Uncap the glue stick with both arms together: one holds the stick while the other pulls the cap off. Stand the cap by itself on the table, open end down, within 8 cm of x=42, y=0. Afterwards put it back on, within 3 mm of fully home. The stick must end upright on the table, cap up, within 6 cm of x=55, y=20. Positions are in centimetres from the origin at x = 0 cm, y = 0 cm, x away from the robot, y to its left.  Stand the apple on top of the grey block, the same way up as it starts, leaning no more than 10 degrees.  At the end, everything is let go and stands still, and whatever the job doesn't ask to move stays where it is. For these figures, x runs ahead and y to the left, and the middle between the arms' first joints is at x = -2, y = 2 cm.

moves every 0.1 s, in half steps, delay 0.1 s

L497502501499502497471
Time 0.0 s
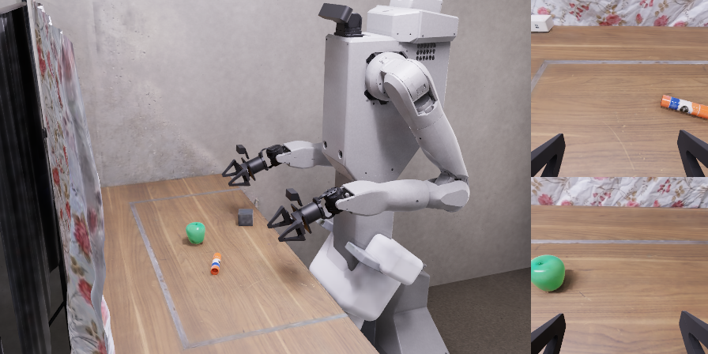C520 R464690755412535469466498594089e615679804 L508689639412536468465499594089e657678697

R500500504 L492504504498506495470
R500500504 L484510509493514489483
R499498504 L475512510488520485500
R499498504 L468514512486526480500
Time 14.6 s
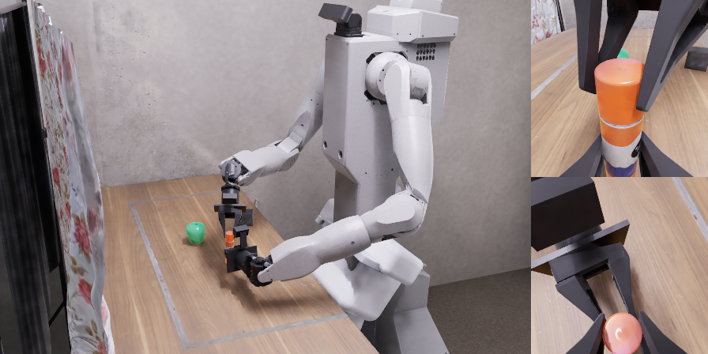C520 R474698648501574433400498497026e524676779 L473710653452513587588502548026e601669623

R514452484491496495490 L506528483496494494490
R514454484491494497490 L506530483494494493490
R514454484491494497490 L506532483494494493490
R514454484491494497490 L506530485494496493490
R516456485491494495490 L506530483494496493490
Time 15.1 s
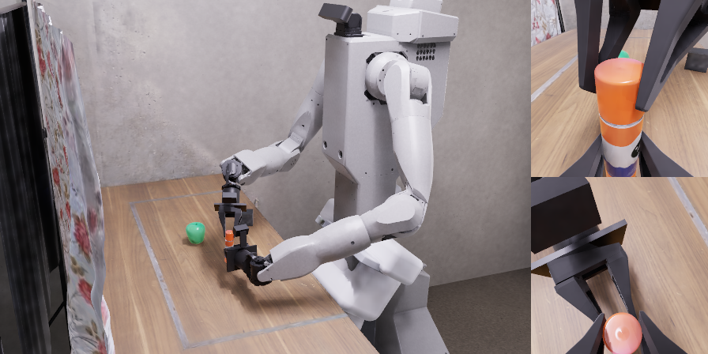C520 R474697648499574433400498499026e525676778 L473709653452512587588503548026e601669623

R516460485491494495490 L506532483495494492490
R516462485491494497490 L508534484495494492490
R516462485491494497490 L508534484495494492490
R516464485491494495490 L508536484495494492490
R505492493 L507512494
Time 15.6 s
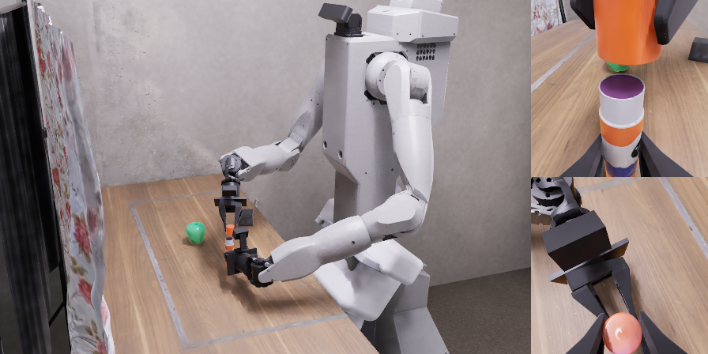C520 R477689646504570428400501495026e525676778 L473714650450518585586501551026e601669623

R486532510507506505490 L500488506
R489536517506504500490 L493482506
R491522514 L495490502
R492506505 L497496501
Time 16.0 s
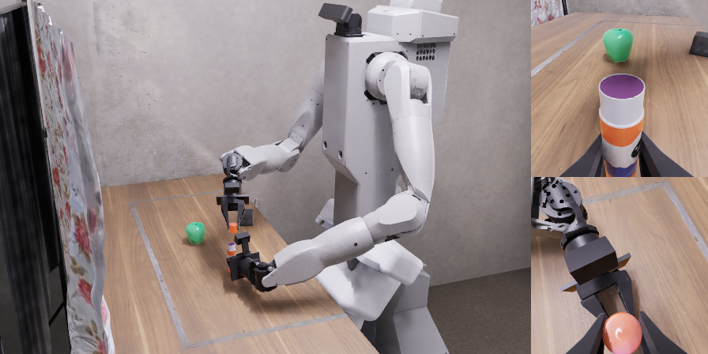C520 R477690645505570429400501495026e524676777 L475716650450518584586499551026e603669623

R496498500
R496496499
R498496499
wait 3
R502500511 L500502500
R504500523 L500504500
R512510549 L500508500
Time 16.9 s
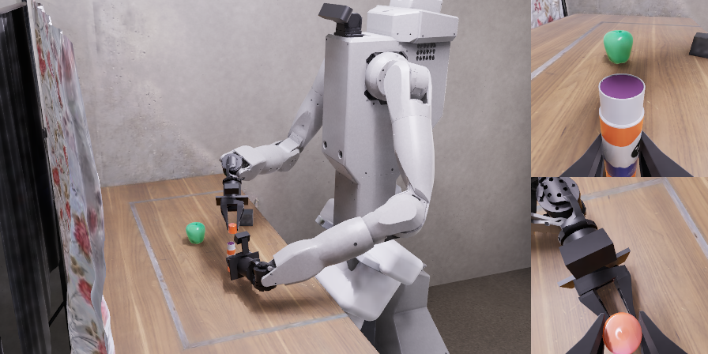C520 R477690646504570429400501495026e525676779 L475716650450518585586500551026e602669623

R518522568 L499510502
R517526559 L499510502
R517536557 L499510502
R519538558 L499510502
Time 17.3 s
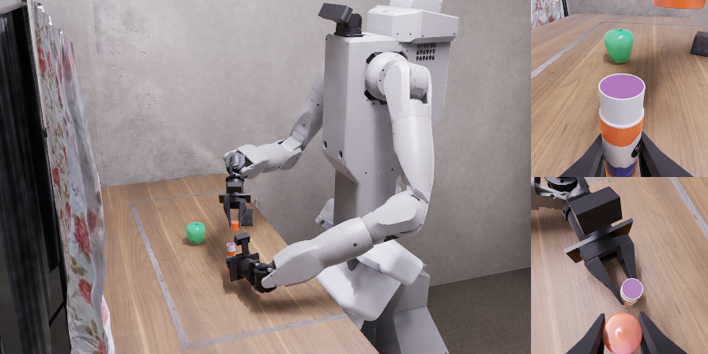C520 R479694657503571430400500496026e528677788 L475717650450518584586500551026e602669623

R521538565 L499512502
R514534550 L499510502
R514540548 L499508502
R516542550 L499508502
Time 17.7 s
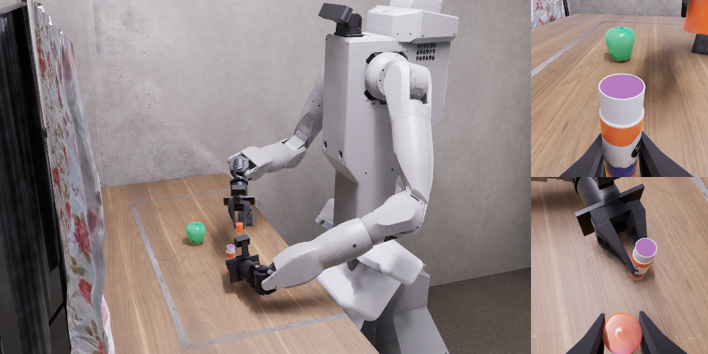C520 R481700667504571430400501496026e532679798 L474718649449517584586500552026e601669624

R517546557 L499510502
R514546550 L499508502
R516546549e537506537 L501506503
R517544551e541506540 L501504503
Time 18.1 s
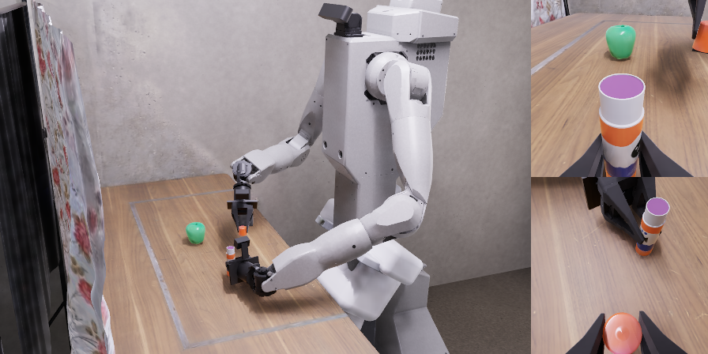C520 R483707675503571429400501496026e538680806 L474719649449517584586500552026e601669624

R519548558 L499506502
R519542547 L499506502
R519546546 L499504504
R517546547 L500502504
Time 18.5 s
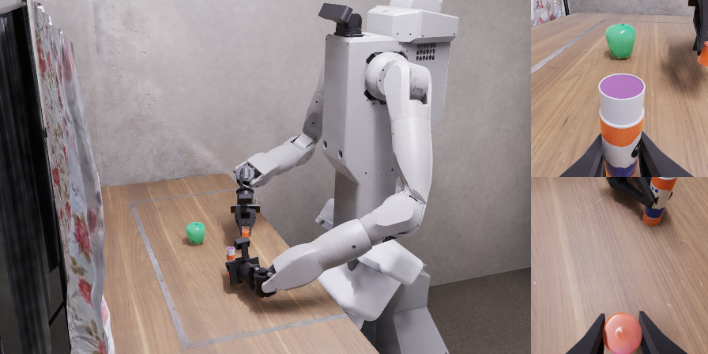C520 R486715685504571429400501496026e544680814 L474720649449517584586500552026e600670625

R512548549
R514560548
R514566537
R509554521
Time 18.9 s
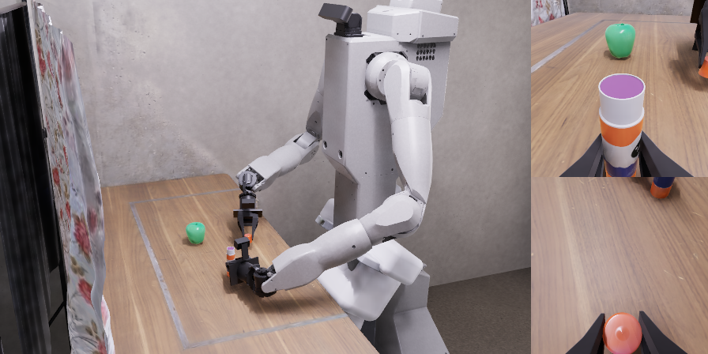C520 R488724692503570429400500495026e548680819 L474720649449517584586500552026e600670625

R507542511
R503526503
R501518503
R500514504502502501527
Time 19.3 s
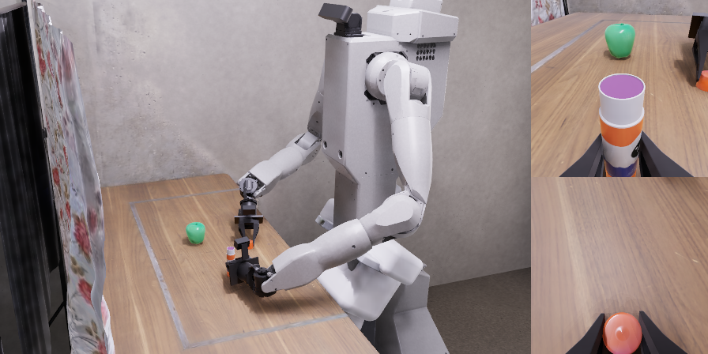C520 R488728693504569428400501495026e550680820 L474720649449517584586500552026e600670625

R500514504502502501527
R502512505503502499524
R508506503501500498506
R506504500
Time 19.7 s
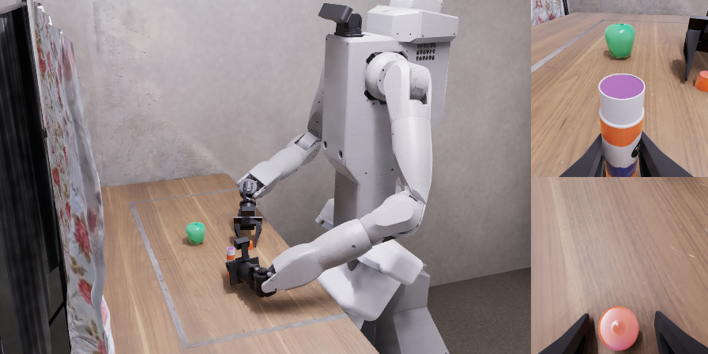C520 R487730694502570429400500496051e550680820 L474720649449517584586500552026e600670625

R506504500
R504502500
R503492499
R503482499
R502468501
R500460500
R499464502
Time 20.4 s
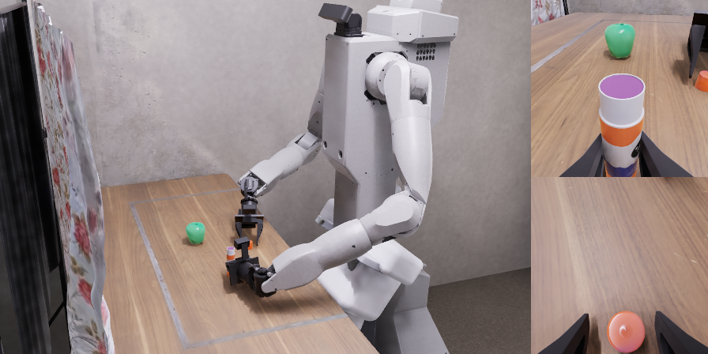C520 R489727693503570429400500496051e550680820 L474720649449517584586500552026e600670625

R494472504
R494480504
R495482502
R495482502
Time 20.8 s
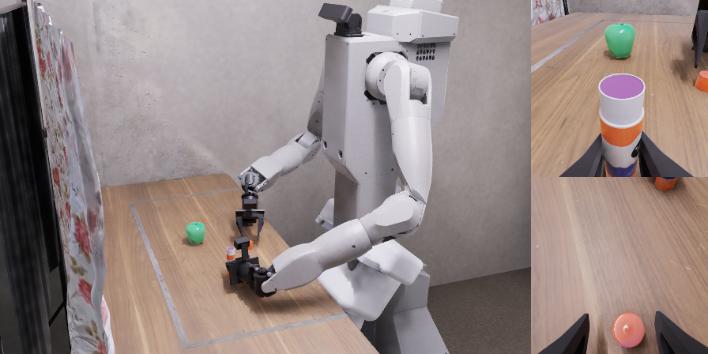C520 R489722693503570429400500496051e550679821 L474720649449517584586500552026e600670625

R495480502
R495480502
R493478502
R493484502
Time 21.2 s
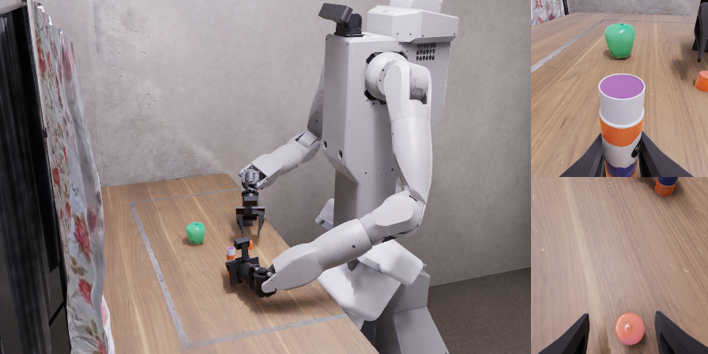C520 R490720693503570429400501496051e549679822 L474720649449517584586500552026e600670625

R493490502
R495494502
R495496502
R495496502
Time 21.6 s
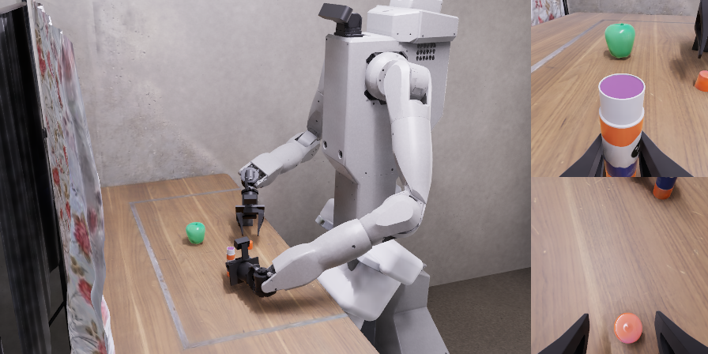C520 R489718694503570429400500496051e549679822 L474720649449517584586500552026e600670625

R496498500
hold
hold
hold
